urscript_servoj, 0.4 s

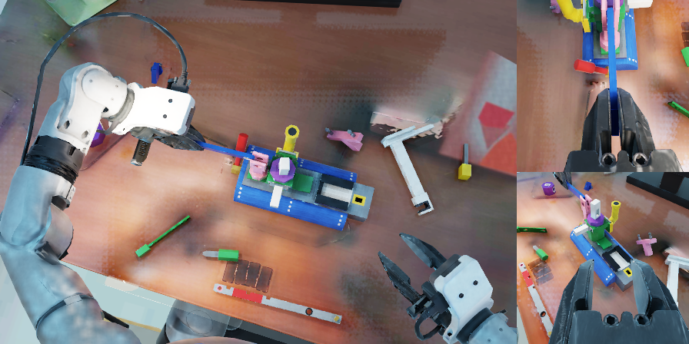R joints -44 -107 92 -31 70 -35 21, 222 -136 183, 54 77 -35, 82 -57 -1, 32. L joints -55 59 -51 39 -33 -5 -85, 305 147 108, -1 -75 -66, -100 0 2, 6. Camera 97 3 961, 22 6 -97, 26 -96 0
servoj([-0.7692, -1.8693, 1.6017, -0.5433, 1.2222, -0.6048, 0.3686]) # right
rq_move(158) # right
servoj([-0.9550, 1.0239, -0.8839, 0.6736, -0.5816, -0.0900, -1.4819]) # left
rq_move(237) # left

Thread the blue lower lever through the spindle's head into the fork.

rq_move(155) # right
servoj([-0.9977, 1.0451, -1.0063, 0.6263, -0.6636, -0.0766, -1.4152]) # left
rq_move(255) # left
